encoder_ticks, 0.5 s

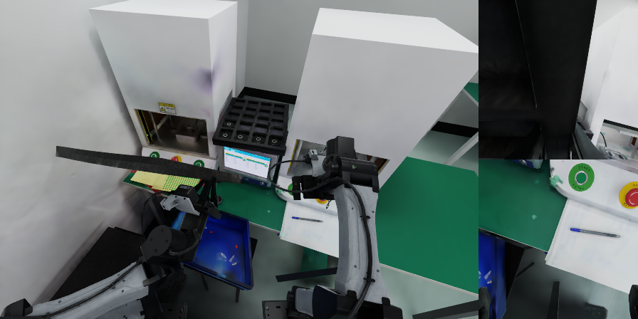R joints -12 77 98 -84 -7 -10, 274 -267 310, 45 3 -89, 1 -100 -3, 98. L joints -57 50 33 41 -37 -3, 247 39 398, 90 -28 32, -38 -88 29, 19. Camera -93 -21 829, 70 -4 -71, -3 -100 3
1911,2928,3161,1087,1969,1930,98,1401,2622,2429,2511,1627,2014,19

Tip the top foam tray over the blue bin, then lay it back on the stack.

1911,2928,3161,1087,1969,1930,98,1460,2691,2828,1635,1669,1644,0
